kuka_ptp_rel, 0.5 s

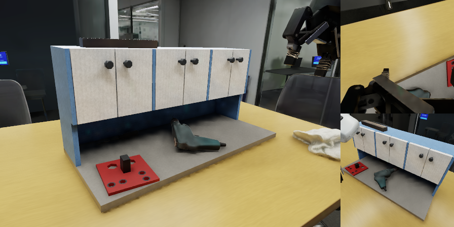R joints 2 -46 1 -154 16 111 8, 320 80 309, 3 26 -96, 17 95 26, 87. Camera 43 545 360, 83 -46 -31, -47 -88 3

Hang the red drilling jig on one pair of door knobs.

PTP_REL {A1 0.43, A2 11.87, A3 4.89, A4 3.76, A5 6.96, A6 6.36, A7 11.78}
GRIP(87.6)
